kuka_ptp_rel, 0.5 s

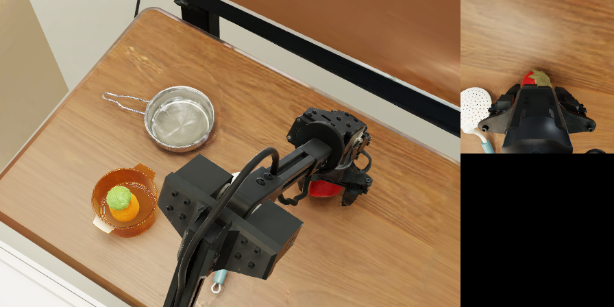R joints -7 29 11 2 52 -19, 348 -42 27, -1 0 -100, 18 -98 0, 49. Camera -22 -110 857, 38 22 -90, 50 -87 0

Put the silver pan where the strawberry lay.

PTP_REL {A1 9.85, A2 -3.77, A3 -4.03, A4 0.12, A5 8.58, A6 2.44}
GRIP(42.2)
